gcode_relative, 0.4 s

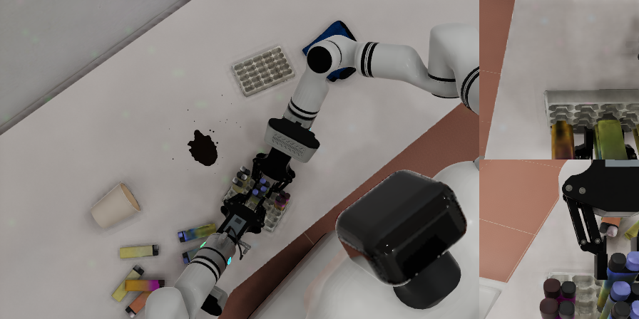R 262 -35 21, -16 63 -76, 97 25 0, 26. L 251 5 70, 19 -79 -58, 97 23 1, 22. Camera 117 178 1203, 18 -18 -97, -70 -71 0

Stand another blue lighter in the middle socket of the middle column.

T1 G91 G1 X0.0 Y0.0 Z0.0 A0.0 B0.0 C0.0 S26.5
T2 G91 G1 X1.1 Y-1.3 Z-5.9 A0.0 B0.0 C0.0 S0.0
